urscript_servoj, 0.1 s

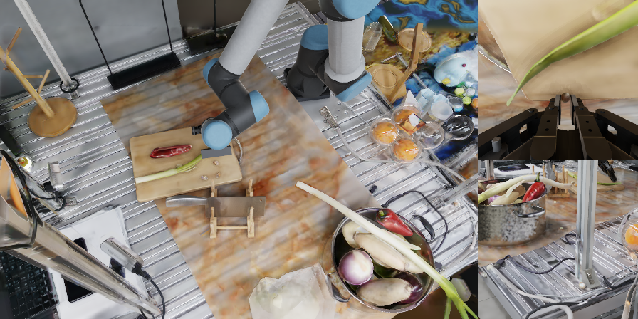R joints -248 -69 126 -131 -125 -63, 148 -378 48, -61 0 -79, 0 -100 0, 12. Camera 787 -430 1036, -45 11 -89, 17 98 4
servoj([-4.3259, -1.2028, 2.1957, -2.2789, -2.1756, -1.0968])
rq_move(220)

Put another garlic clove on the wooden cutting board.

servoj([-4.3293, -1.1975, 2.2025, -2.2930, -2.1769, -1.1006])
rq_move(169)
